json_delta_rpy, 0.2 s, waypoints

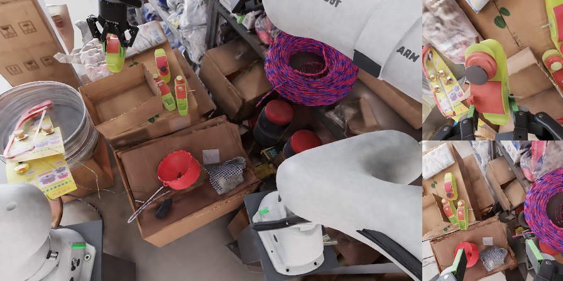R 349 -229 400, 47 2 -88, 1 -100 -2, 88. L 557 126 166, -9 22 -97, -25 -95 -19, 48. Camera -106 -7 718, 47 -17 -87, -19 -98 9

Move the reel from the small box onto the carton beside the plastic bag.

{"left": {"position": {"x": 48.3, "y": -14.7, "z": -7.5}, "rotation": {"roll": 1.4, "pitch": -1.1, "yaw": -13.8}, "grip": 0.09}}
